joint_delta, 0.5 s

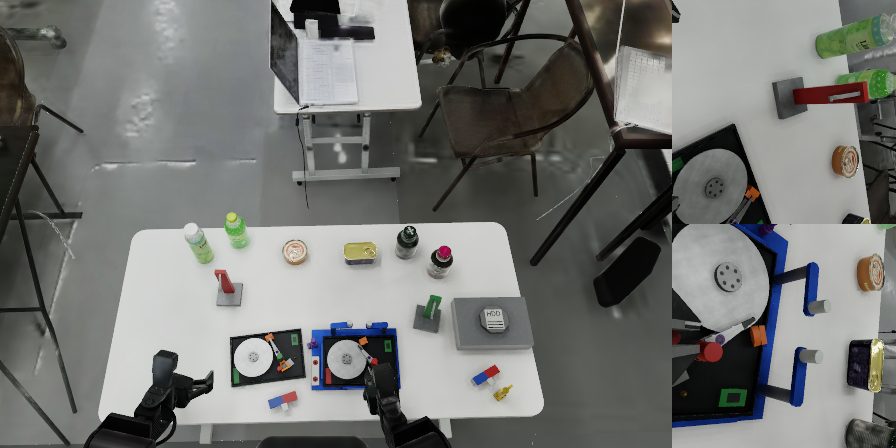R joints 9 -18 23 -100 -18 27 -12, 396 -134 60, 75 18 -64, 24 -97 0, 11. L joints 24 33 10 -121 30 41 -4, 381 321 154, 72 -17 -67, -23 -97 0, 105. Camera 70 -49 1437, 49 2 -87, 3 -100 0

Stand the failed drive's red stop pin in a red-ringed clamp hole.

R494492529426465567438489
